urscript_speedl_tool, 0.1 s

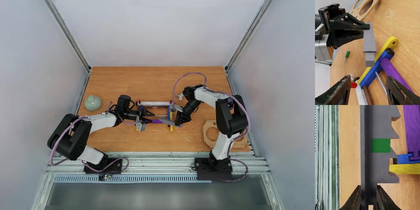R 114 772 329, -53 73 -43, 5 54 84, 15. L -34 735 346, 93 36 2, -31 81 -49, 42. Camera 858, 0 86 51, 100 0 0

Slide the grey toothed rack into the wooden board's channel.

speedl(in_tool([0.000, 0.000, 0.000, 0.00, 0.00, 0.00]), a=5) # right
rq_move(255) # right
speedl(in_tool([-0.004, 0.012, 0.080, 0.05, 0.06, -0.04]), a=5) # left
rq_move(139) # left
